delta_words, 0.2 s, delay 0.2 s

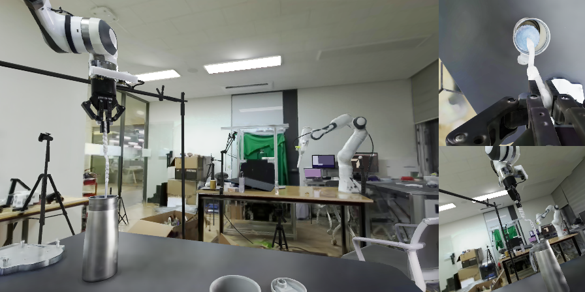R -380 -114 702, 5 100 2, -73 5 -68, 13. Camera 333, 0 -8 100, 100 0 0

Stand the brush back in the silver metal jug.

R right 6 down 67 near 16 tipaway 1 cw 1 tipleft 1 close 13
